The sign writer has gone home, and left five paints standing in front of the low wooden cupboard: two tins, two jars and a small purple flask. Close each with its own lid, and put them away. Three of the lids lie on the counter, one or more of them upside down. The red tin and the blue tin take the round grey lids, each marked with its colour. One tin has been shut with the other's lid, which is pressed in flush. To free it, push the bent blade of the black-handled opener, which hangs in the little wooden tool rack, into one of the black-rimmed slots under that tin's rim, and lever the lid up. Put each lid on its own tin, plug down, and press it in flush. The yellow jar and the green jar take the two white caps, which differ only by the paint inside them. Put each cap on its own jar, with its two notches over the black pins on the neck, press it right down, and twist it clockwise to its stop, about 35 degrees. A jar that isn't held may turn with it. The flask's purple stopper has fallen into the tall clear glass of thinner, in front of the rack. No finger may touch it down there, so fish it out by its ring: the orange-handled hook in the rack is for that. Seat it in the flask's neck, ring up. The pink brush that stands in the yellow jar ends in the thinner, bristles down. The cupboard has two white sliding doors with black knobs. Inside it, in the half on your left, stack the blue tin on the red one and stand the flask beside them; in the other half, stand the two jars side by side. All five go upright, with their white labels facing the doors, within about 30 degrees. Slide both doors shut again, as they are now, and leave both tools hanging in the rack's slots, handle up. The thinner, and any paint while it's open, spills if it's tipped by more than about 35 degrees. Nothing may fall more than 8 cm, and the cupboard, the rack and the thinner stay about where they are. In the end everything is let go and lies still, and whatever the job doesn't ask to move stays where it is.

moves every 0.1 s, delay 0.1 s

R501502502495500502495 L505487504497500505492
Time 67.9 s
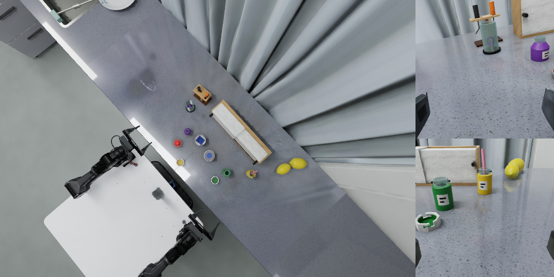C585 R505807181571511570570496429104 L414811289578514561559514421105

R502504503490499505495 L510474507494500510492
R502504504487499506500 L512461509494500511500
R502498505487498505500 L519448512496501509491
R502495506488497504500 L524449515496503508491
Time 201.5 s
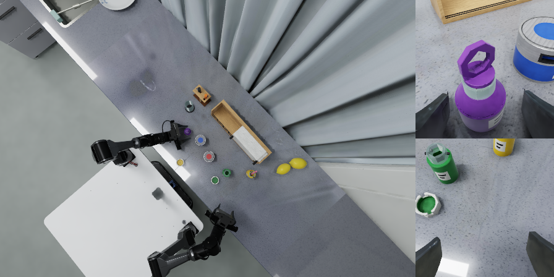C585 R523795193533574558587500451069 L473826293585548523526499404066

L502491501
L502491501
L502491501
L502491501
L501492501
L501494501
L501496500
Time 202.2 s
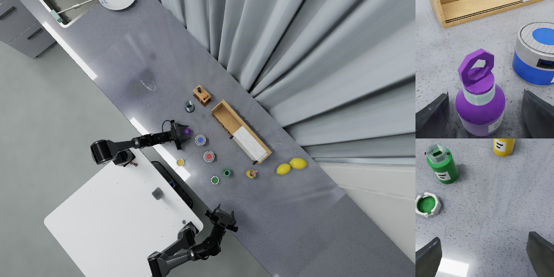C585 R523795193533574558587500451069 L473824293585547523526500403066

L500498500500500499460
L500499500500500499460
L500500500500500500460
L500500500500500500461
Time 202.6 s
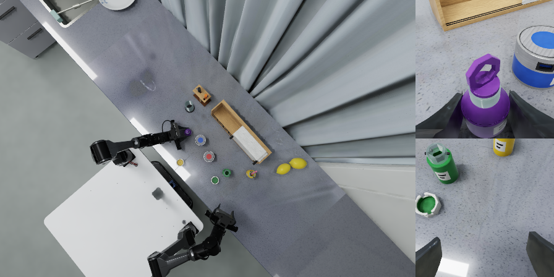C585 R523795193533574558587500451069 L474823293586546523526500403040

L500500500500500500461
L500500500500500500461
L498488502
L497477504
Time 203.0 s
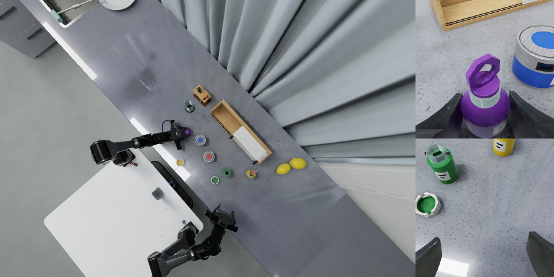C585 R523795193533574558587500451069 L473823293585546523526500403040

L501477507500502500490
L506483509500505499490
L506492511500507499490
L505498512500508500490
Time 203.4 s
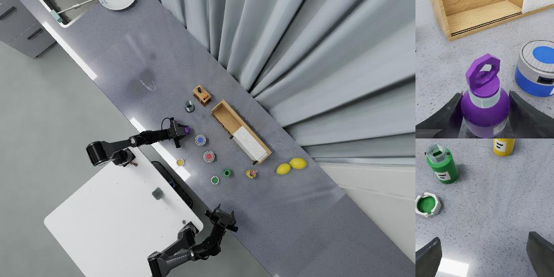C585 R523795193533574558587500451069 L473818296586547521523500403040

L504502514499511500490
L502503516499512500490
L497504518499513500490
L493505519499512501490
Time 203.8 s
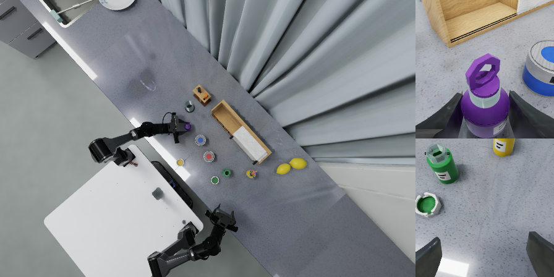C585 R523795193533574558587500451069 L474818300588546509510501401040

L492505519499510501490
L495504514498505501490
L497506510498502500490
L498508510
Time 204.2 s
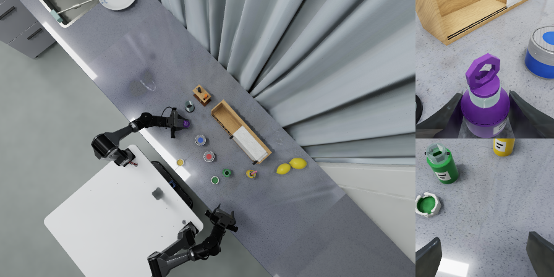C585 R523795193533574558587500451069 L472819304588547497496501400040

L499509511499498499490
L499509512500498499490
L499509511
L500508511500498498490
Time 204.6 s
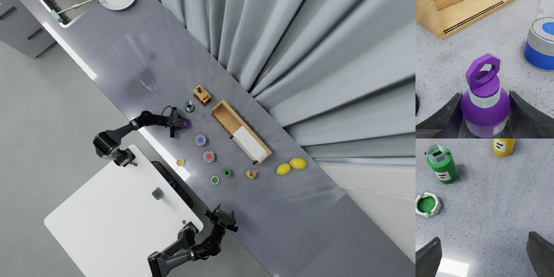C585 R523795193533574558587500451069 L471822304588547493493500400040

L500507510
L500504509499497498490
L501502509498496498490
L501502509498495499490
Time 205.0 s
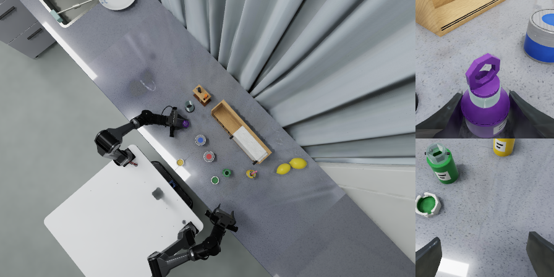C585 R523795193533574558587500451069 L470823305588547491490501401040

L501502509498495499490
L501501509499495499490
L501501509499495499490
L501502508499496500490
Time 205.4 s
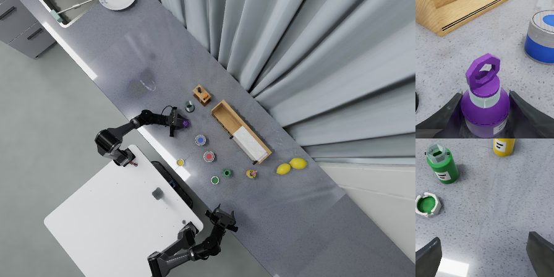C585 R523795193533574558587500451069 L471823305588546492491500400040

L500502506499497500490
L500502504
L499502503
L499502502
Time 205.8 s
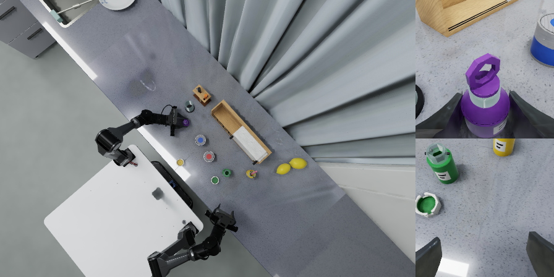C585 R523795193533574558587500451069 L471823307589545494493499400040

hold
hold
L499501500500499501521
L500501500500499501521
L500501500500500501518
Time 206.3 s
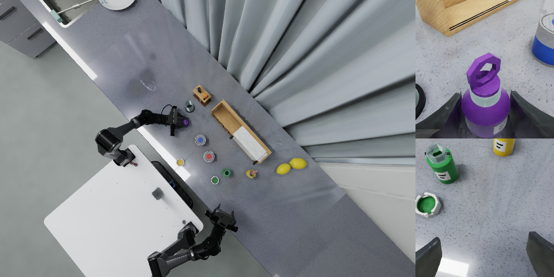C585 R523795193533574558587500451069 L471824307589545494494499400050

L500499498
L501498497
L501498497
L501498497
L501499497
L501499498
